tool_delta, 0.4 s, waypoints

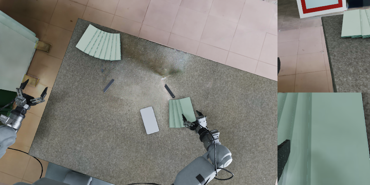R 278 1184 -8, -27 73 63, 96 14 25, 87. L -526 1061 148, 36 29 89, 92 1 -38, 100. Camera 1226, -1 100 9, 100 1 0

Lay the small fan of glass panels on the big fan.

R479504524501500499499
